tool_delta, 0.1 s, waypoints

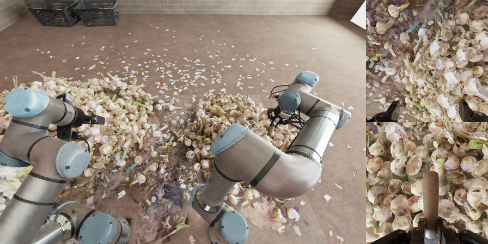R 519 700 552, 1 100 0, -83 0 55, 21. L -386 549 431, 0 87 49, -100 1 -1, 88. Camera 964, 1 78 63, 100 -1 0

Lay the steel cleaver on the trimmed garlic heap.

R496489502500500501479
